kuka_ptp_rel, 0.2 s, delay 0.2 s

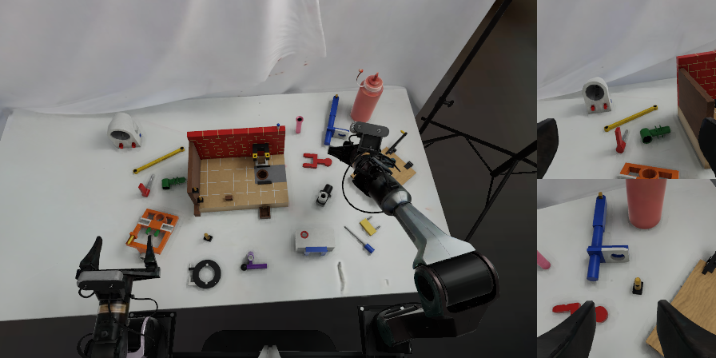R joints 17 94 -59 -48 23 68, 433 -252 178, 71 -12 -70, -23 -97 -7, 44. L joints 2 0 -1 4 13 4, 183 311 221, 99 5 -12, 3 -99 -15, 100. Camera -7 -10 940, 42 0 -91, -3 -100 -1

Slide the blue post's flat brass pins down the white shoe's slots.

R: PTP_REL {A1 0.96, A2 5.72, A3 -3.31, A4 -4.13, A5 -0.06, A6 5.32}
R: GRIP(43.3)
